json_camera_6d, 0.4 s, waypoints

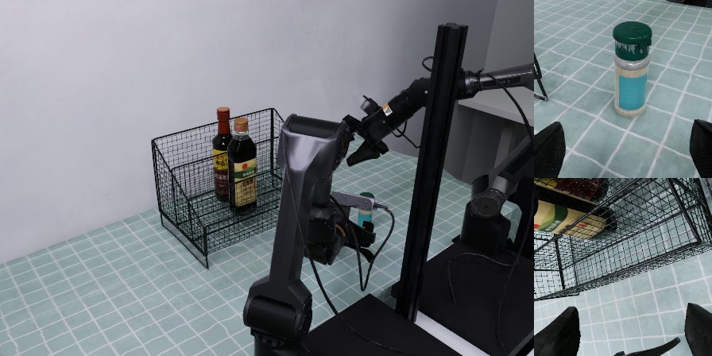R 172 -57 1191, -69 57 44, 71 42 57, 64. L 187 104 1177, 40 -10 91, 91 19 -38, 74. Camera 735, 0 -88 -48
{"right": {"position": [0.172, -0.057, 1.191], "rotation": [-0.141, -0.706, 0.694, 0.708, 0.418, 0.569], "gripper": 0.064}, "left": {"position": [0.187, 0.104, 1.177], "rotation": [0.140, -0.976, -0.165, 0.906, 0.193, -0.375], "gripper": 0.074}}

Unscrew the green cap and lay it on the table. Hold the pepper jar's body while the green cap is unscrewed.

{"right": {"position": [0.241, -0.025, 1.211], "rotation": [0.194, -0.472, 0.860, 0.919, 0.394, 0.009], "gripper": 0.065}, "left": {"position": [0.218, 0.108, 1.238], "rotation": [0.134, -0.971, -0.199, 0.902, 0.203, -0.381], "gripper": 0.074}}
